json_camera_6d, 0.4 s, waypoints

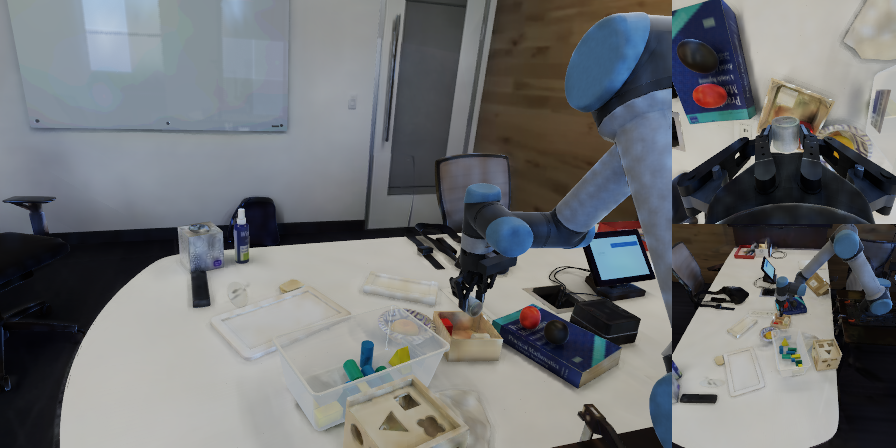R 339 193 1065, 5 90 43, -90 23 -38, 41. Camera 650, 6 -94 -34
{"arm": {"position": [0.339, 0.193, 1.065], "rotation": [0.440, 0.363, -0.821, -0.897, 0.230, -0.379], "gripper": 0.041}}

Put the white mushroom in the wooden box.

{"arm": {"position": [0.342, 0.199, 1.071], "rotation": [0.441, 0.365, -0.820, -0.896, 0.230, -0.379], "gripper": 0.001}}
